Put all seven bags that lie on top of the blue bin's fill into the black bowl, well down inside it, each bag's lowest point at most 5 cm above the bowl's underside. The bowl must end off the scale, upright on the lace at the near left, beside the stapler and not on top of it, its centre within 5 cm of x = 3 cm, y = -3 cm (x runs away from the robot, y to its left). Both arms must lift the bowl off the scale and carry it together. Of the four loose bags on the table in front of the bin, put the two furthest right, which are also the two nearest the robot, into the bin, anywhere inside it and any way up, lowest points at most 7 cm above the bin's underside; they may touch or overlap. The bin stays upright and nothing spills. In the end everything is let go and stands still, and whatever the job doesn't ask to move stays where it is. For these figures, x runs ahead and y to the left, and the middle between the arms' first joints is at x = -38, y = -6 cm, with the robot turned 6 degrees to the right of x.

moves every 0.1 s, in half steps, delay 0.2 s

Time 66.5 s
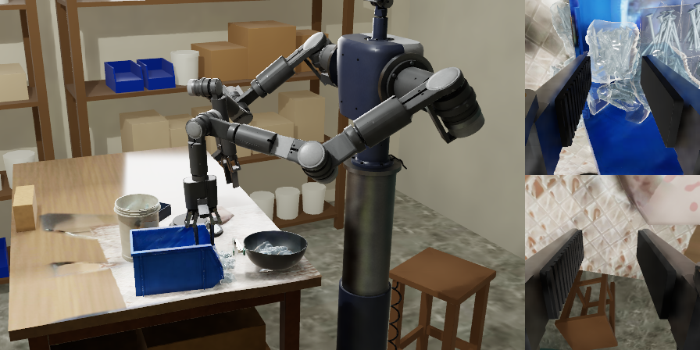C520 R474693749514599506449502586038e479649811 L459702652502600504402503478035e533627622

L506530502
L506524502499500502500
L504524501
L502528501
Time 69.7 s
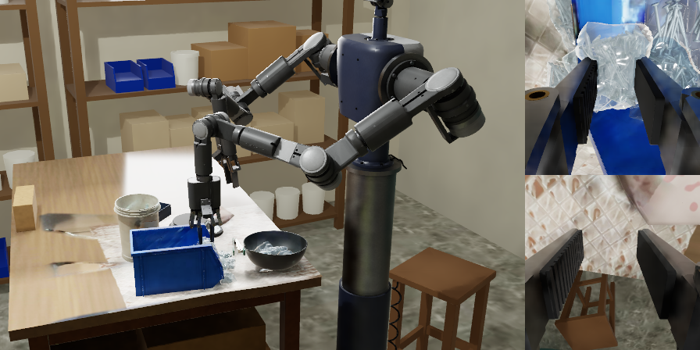C520 R474693749514599506449502586038e479649811 L460703654500600502402500478024e534630621

hold
L508500507e502504501
L535504528500504496500e508520503
L570510552499510491500e515538506
L602512572500514489500e523554508
L625512578500516489500e531564509
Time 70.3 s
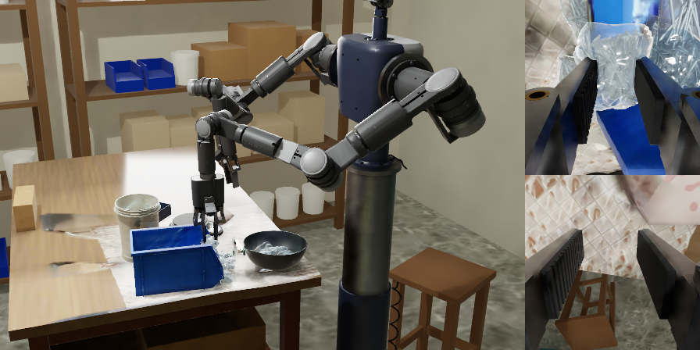C520 R474693749514599506449502586038e479649811 L465703658502600502402502480024e535632622

L637510574500518489500e536568511
L638506564500518489500e536564513
L624500550499516491500e534556512
L598498534500514494500e528544510
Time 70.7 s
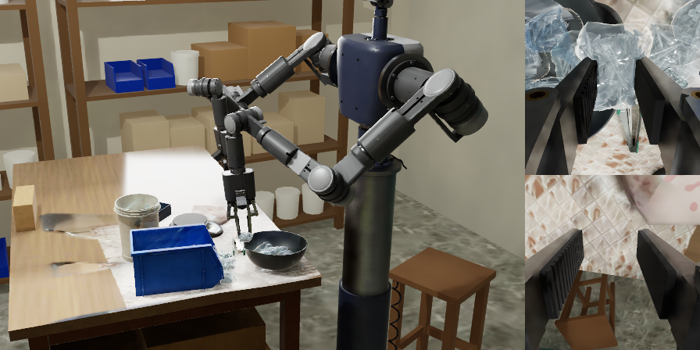C520 R474693749514599506449502586038e479649811 L490704673510600500401510490024e541644624

L563500521501508496500e519528507
L526502510e509512503
L506500502
hold
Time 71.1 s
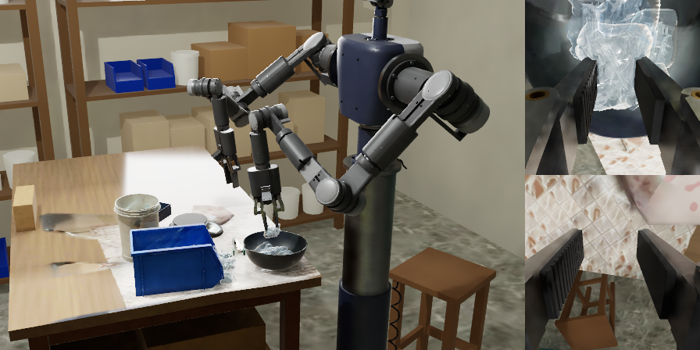C520 R474693749514599506449502586038e479649811 L507704679514599499401514498024e545652626

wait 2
L500512500
L500524500
L503530499e522532521
L503530499e526536527
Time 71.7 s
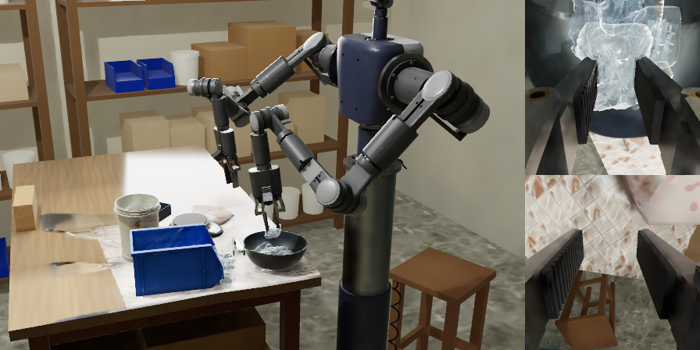C520 R474693749514599506449502586038e479649811 L508705680514599500401514498024e546653626

L505532508
L503530503
L503530499
L503528499e519524518
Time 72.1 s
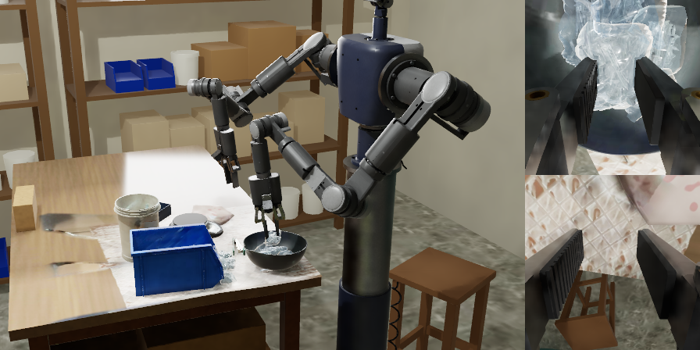C520 R474693749514599506449502586038e479649811 L508711679513599500401513498024e550658629

L503528499e522524521
L505530508
L503530503
L503522499
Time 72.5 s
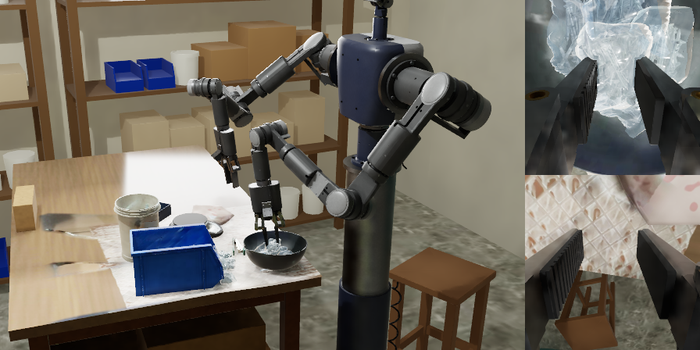C520 R474693749514599506449502586038e479649811 L508717679513599499401513498024e553661631

L503514499
L501512498e509510510
L500506500500500500514e509510510
L502502505500500500514
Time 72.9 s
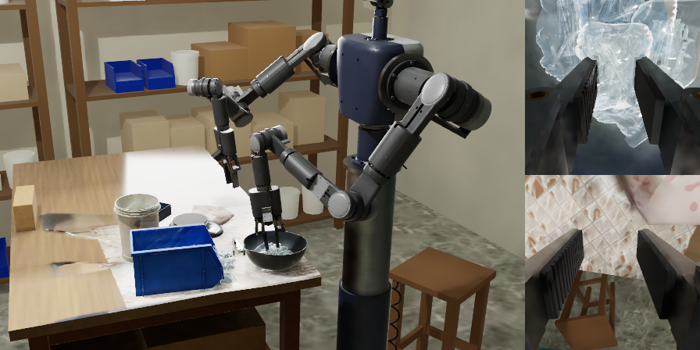C520 R474693749514599506449502586038e479649811 L508721679513599499401513498024e554663631

L501500503500502500511
hold
hold
hold
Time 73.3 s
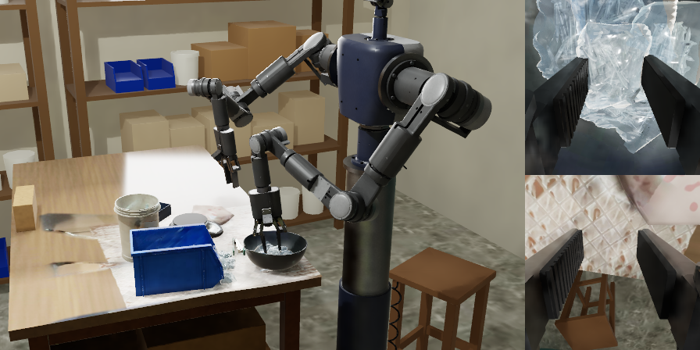C520 R474693749514599506449502586038e479649811 L508722679513599499401513498036e555664632

hold
L500488500
L500476500
L498472499
L497470501
L497474501
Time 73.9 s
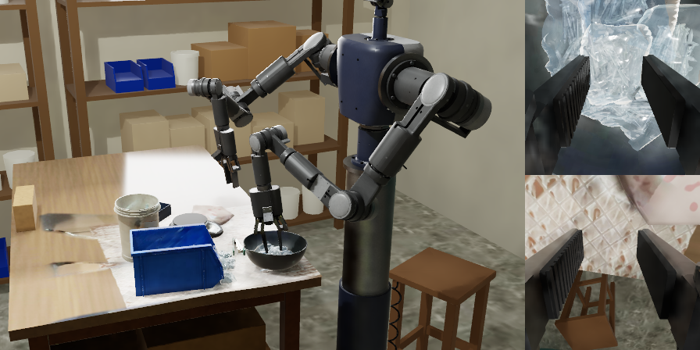C520 R474693749514599506449502586038e479649811 L508719679514599499401514499036e554663632

L500476494502500501538
L502476488500500500538
L503476486500500500527
L502476484500500500509
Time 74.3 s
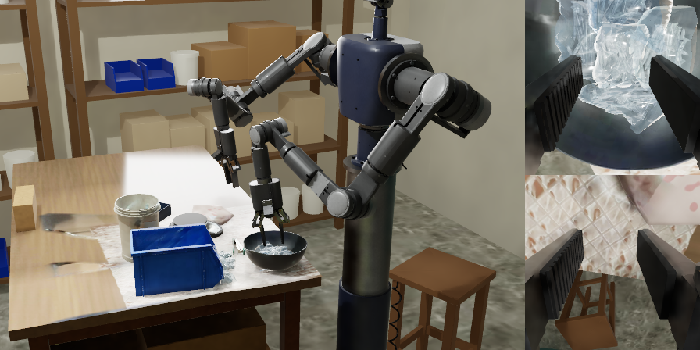C520 R474693749514599506449502586038e479649811 L508714678514599499401514499056e553662632

L502478482
L501480485
L500488494
L499496497
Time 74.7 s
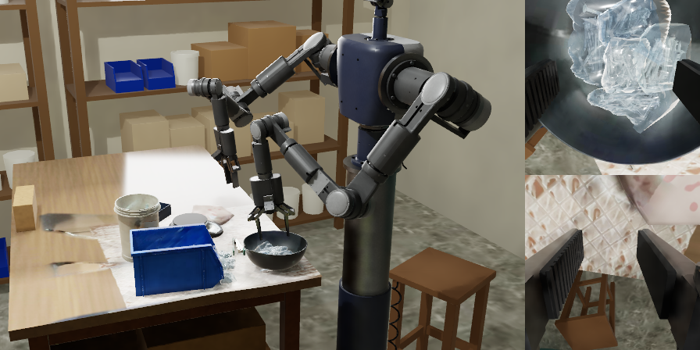C520 R474693749514599506449502586038e479649811 L509709675514599499401514499073e553661631

hold
hold
L492500499e498498499
L469502497501498503500e488486498
L438506494500496504500e475472493
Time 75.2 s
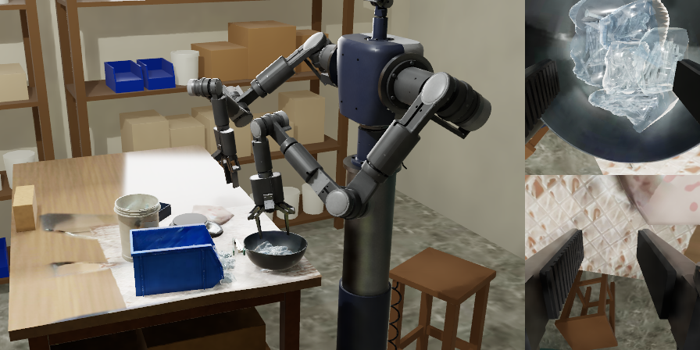C520 R474693749514599506449502586038e479649811 L509708674514599499401514499073e552660630

L411506486500494506500e462456492
L391502477502494507500e455444494
L376500467501492509500e452434493
L370496459500490511500e451426495
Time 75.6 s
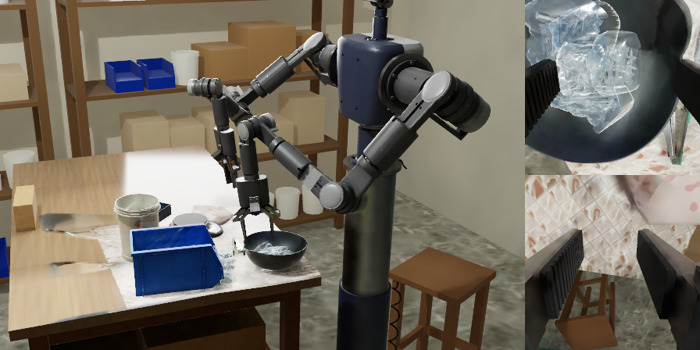C520 R474693749514599506449502586038e479649811 L495710673511599501401511496073e547654629

L372488448500492511500e453424495
L380484443502492511500e458424497
L393480443501490513500e465430496
L412482448500492511500e473440499
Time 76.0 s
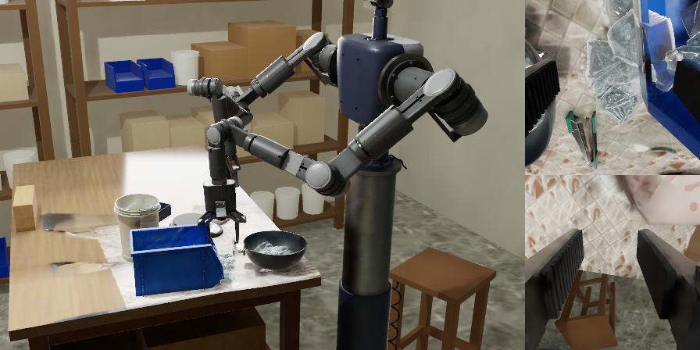C520 R474693749514599506449502586038e479649811 L468710664503600503400503491073e538640628

L437482457499496508500e480452503
L464486476499496504500e489470502
L484494490e496486500
L496498499
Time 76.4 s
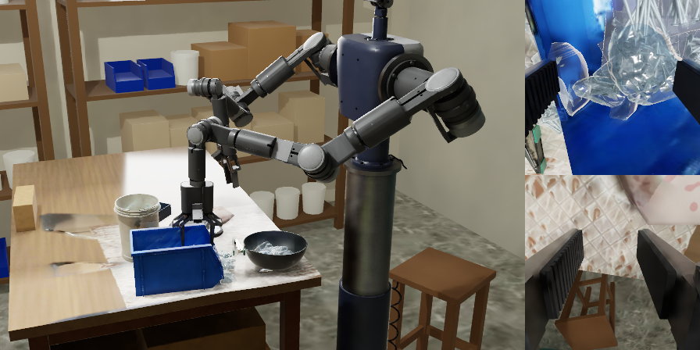C520 R474693749514599506449502586038e479649811 L452707655496600503401497486073e533630628

hold
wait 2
L498510506
L496520511
L497526514
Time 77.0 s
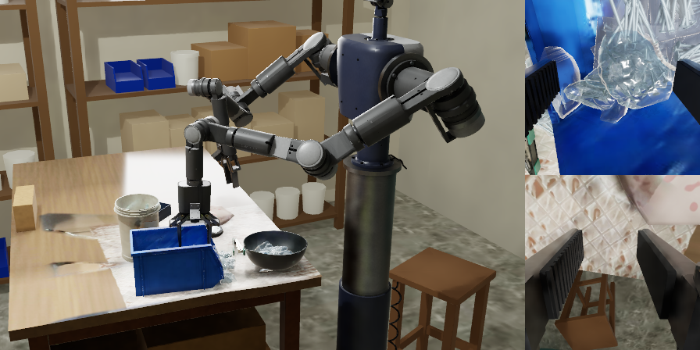C520 R474693749514599506449502586038e479649811 L451706654496600503401496486073e532628628

L497526514e497496501
L498526512e496494499
L500526500
L500528500
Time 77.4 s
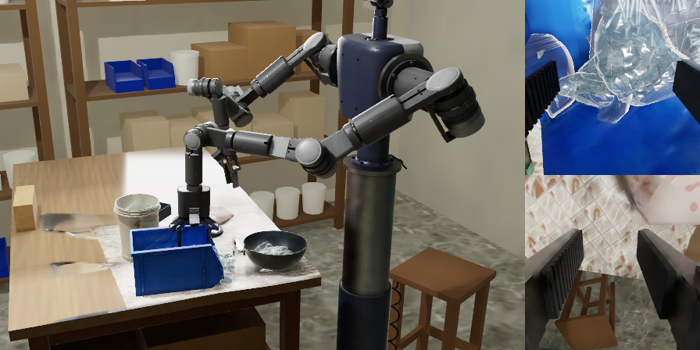C520 R474693749514599506449502586038e479649811 L450712657496600503401496486073e531627631

L502528501
L502522501e501504498
L498516499
L499512497
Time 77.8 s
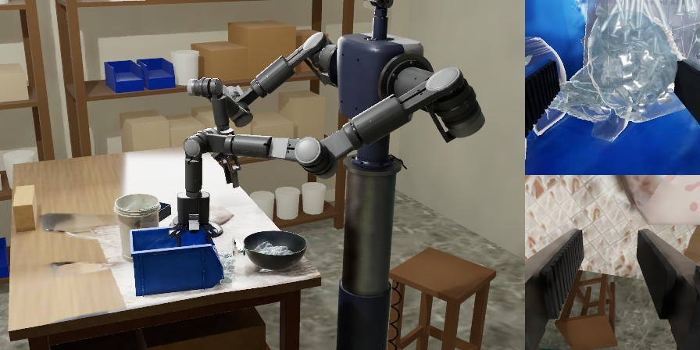C520 R474693749514599506449502586038e479649811 L449716657495600503401496486074e531627632

L502508501
L510504502
L516504504
L518506502
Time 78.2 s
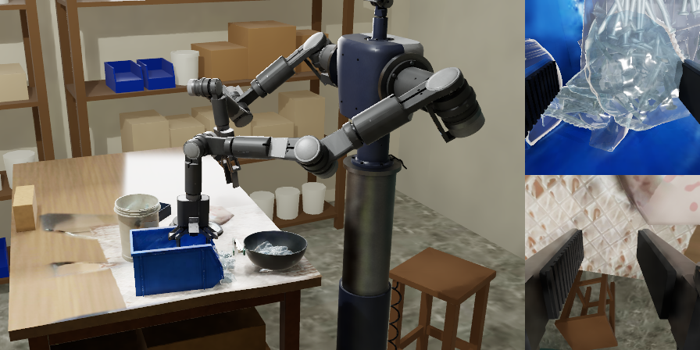C520 R474693749514599506449502586038e479649811 L449718657495600503401496486074e531627632

L516504502
L513504500
L507504498
L503504499
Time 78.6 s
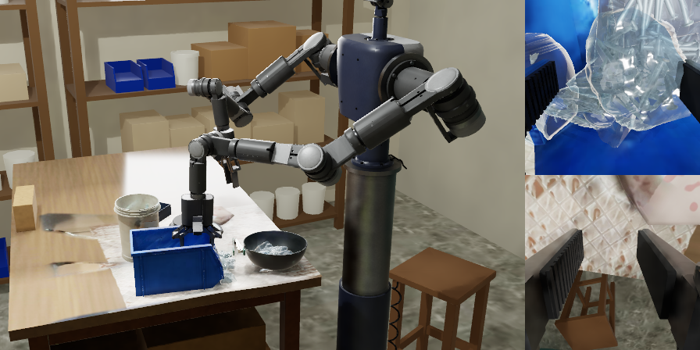C520 R474693749514599506449502586038e479649811 L452718659495600503401495486075e533631629

L500490500500496500500
L499478502500492500500
L489478502500486500500
L482480502502480501500
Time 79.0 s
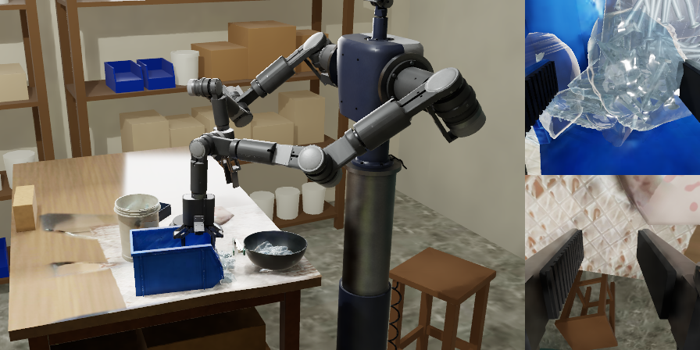C520 R474693749514599506449502586038e479649811 L453717659495600503401496484075e533631629

L480478503502478501500
L487486501500488500500e490474511
L495494502
hold
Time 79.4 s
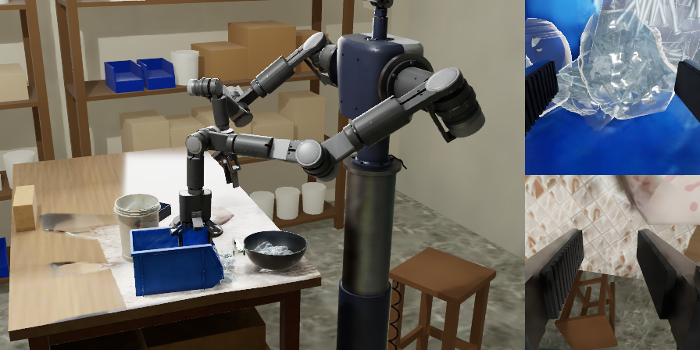C520 R474693749514599506449502586038e479649811 L450714659495600503404496471075e532628630

hold
hold
L499508502501494498500
L499514504501490498500
L500520504500494500500
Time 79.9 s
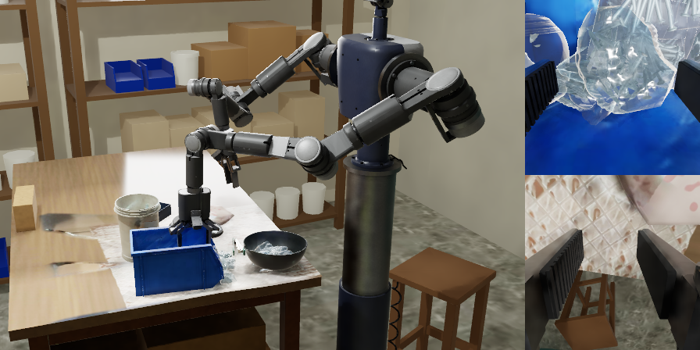C520 R474693749514599506449502586038e479649811 L450714659495600503405496470075e531626631

L501526503
L502522501
L502514501
L502512501
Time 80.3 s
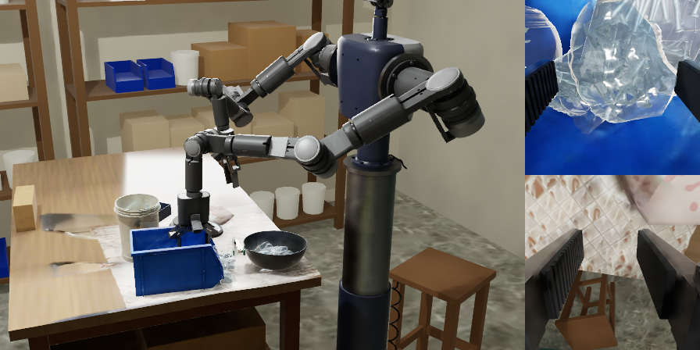C520 R474693749514599506449502586038e479649811 L449717659495600503406496466075e531626633

L501508498500500500495
L500504500500500500495
L500502500500500500495
L500500500500500500490
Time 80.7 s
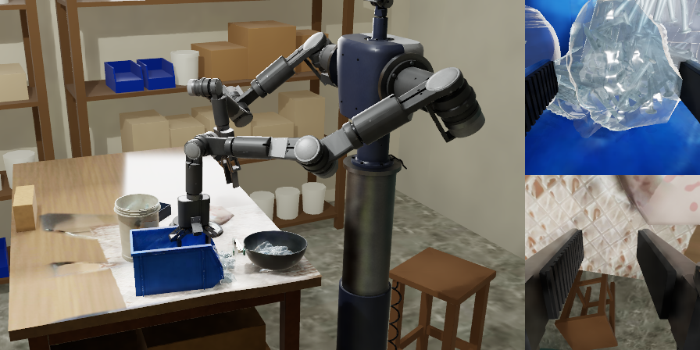C520 R474693749514599506449502586038e479649811 L449719659495600503406496466074e531626634

L500500500500500500495
L500500500500500500490
L500502500500500500490
L501502498500500500495
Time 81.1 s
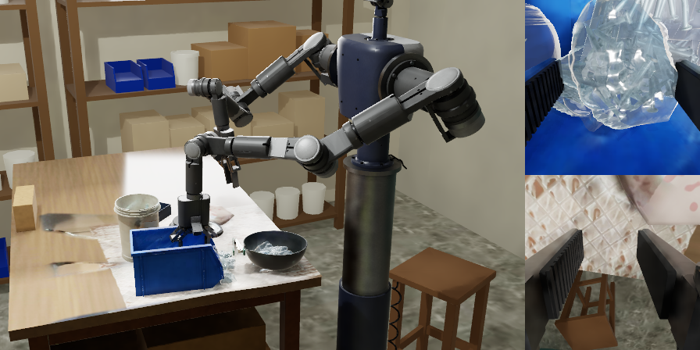C520 R474693749514599506449502586038e479649811 L449719660495600503406496466069e531626634

L503502499500500500490
L500502500500500500495
L500502500500500500495
L503494499500500500495
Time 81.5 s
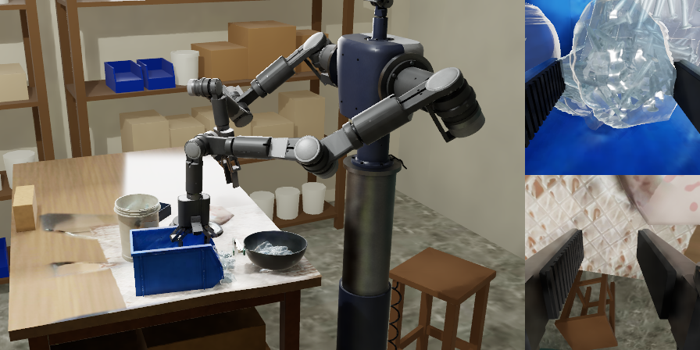C520 R474693749514599506449502586038e479649811 L449719660495600503406496466067e531627633

L503486499500500500505
L501478498
L501474498
L501476498
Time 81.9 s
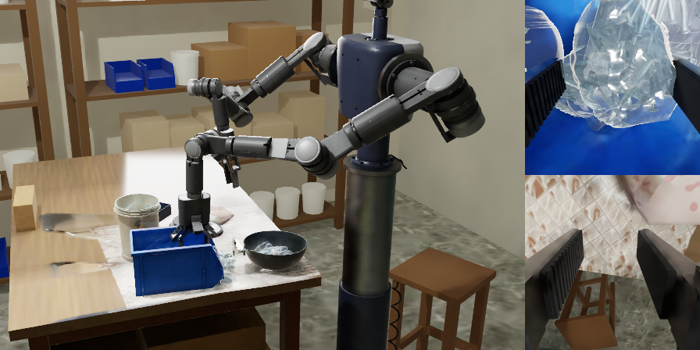C520 R474693749514599506449502586038e479649811 L450717659495600503406497466067e531627632

L501476492
L503476486
L502476484
L502476484
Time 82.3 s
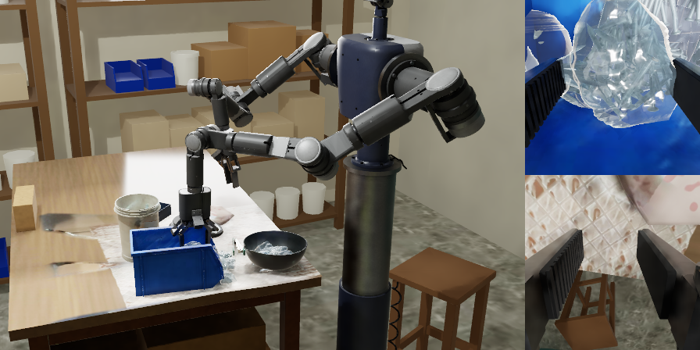C520 R474693749514599506449502586038e479649811 L451712658495600503406497466067e531627630

L500482489
L500492496
hold
hold
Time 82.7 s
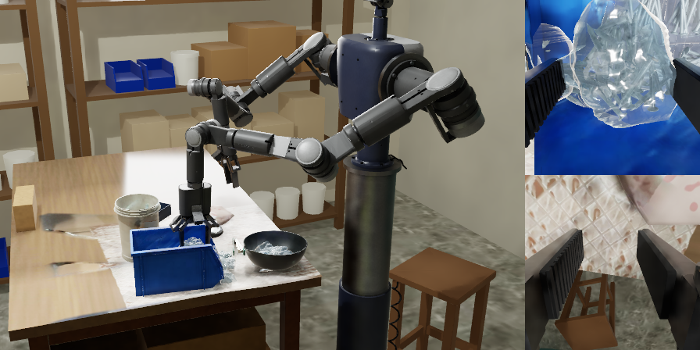C520 R474693749514599506449502586038e479649811 L451709656495600503406496466067e532626627

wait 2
L506500502e500502500
L522500515501504496500e506512496
L545500529500508494500e511524493
L570504543501512492500e517540489
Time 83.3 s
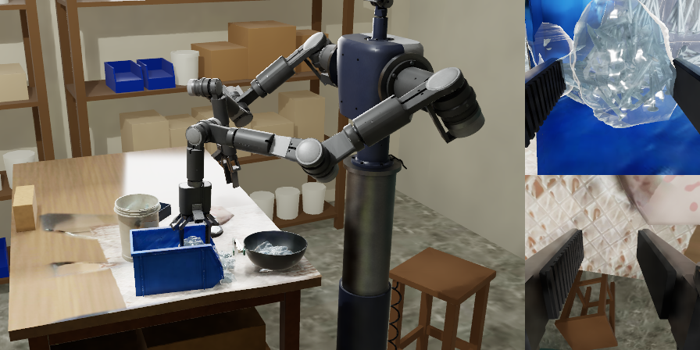C520 R474693749514599506449502586038e479649811 L452708656495600503406497466067e532627626

L590504546502516490500e525550484
L607502546500518489500e530556483
L621502542500522489500e534560483
L627500536500522489500e537560482
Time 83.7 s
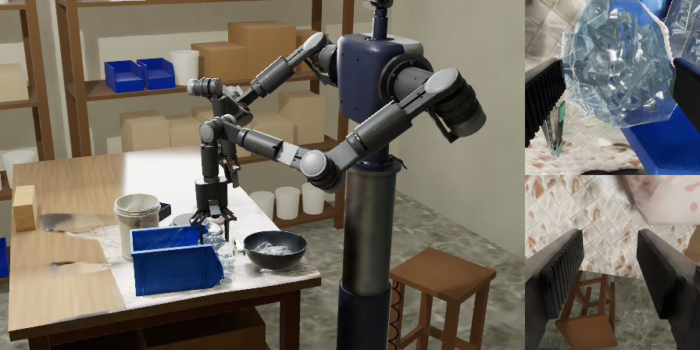C520 R474693749514599506449502586038e479649811 L468707665502600503403503475067e536635624

L627498526500520489500e538556484
L619496518499520491500e535550487
L603496510498518493500e532542488
L577496505500514496500e524532492
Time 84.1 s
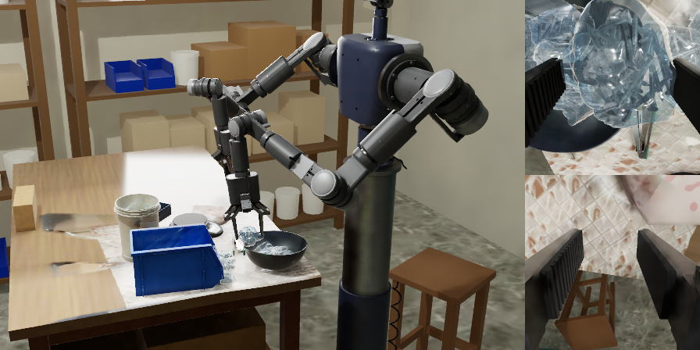C520 R474693749514599506449502586038e479649811 L493706671511599501401511490067e542646621

L548498503499508497500e517520495
L519500501e507508498
L504502501
hold
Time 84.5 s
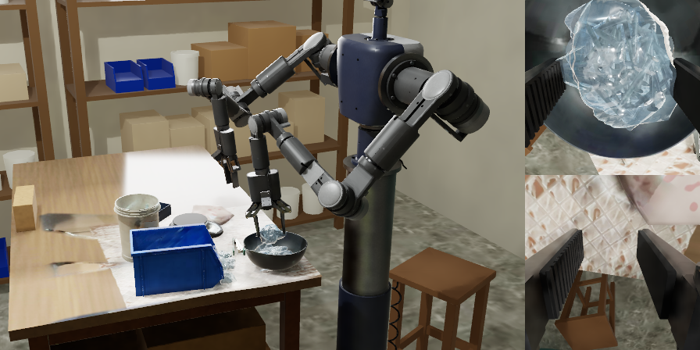C520 R474693749514599506449502586038e479649811 L507705672513599499401513498067e547652620

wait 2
L500512500
L500524500
L503528499e523534524
L503530499e528540529
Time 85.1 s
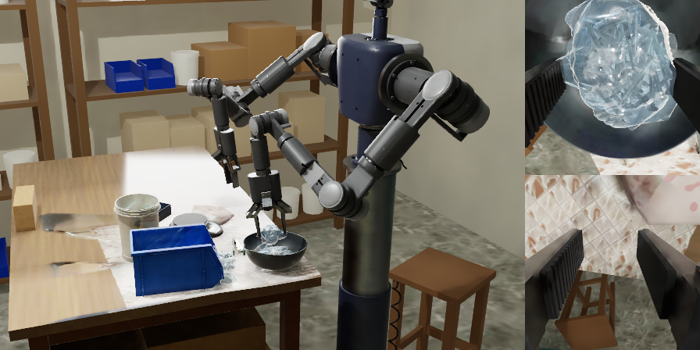C520 R474693749514599506449502586038e479649811 L507707673513599499401513498067e547653620

L507532509
L505530504
L502524501
L501524498e519522518
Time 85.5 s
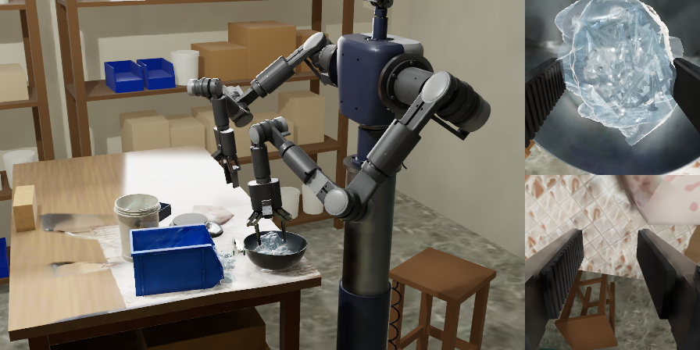C520 R474693749514599506449502586038e479649811 L507713673513599499401513498067e551658623

L501526498e520526520
L506530507
L503524503
L502516501
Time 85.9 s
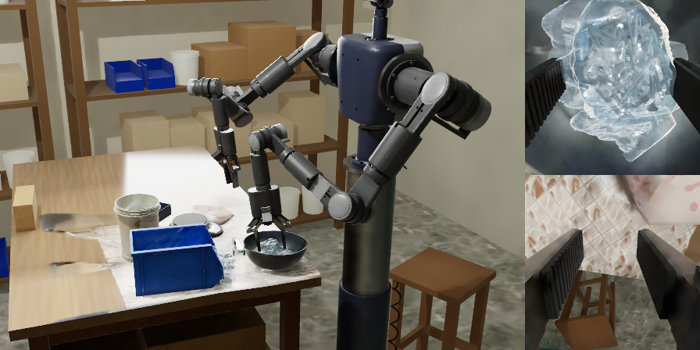C520 R474693749514599506449502586038e479649811 L507719673513599499401513498067e554662625

L501512498
L501506498500500500514
L500502500500500500508e505508508
L500500500500500500506e505506510
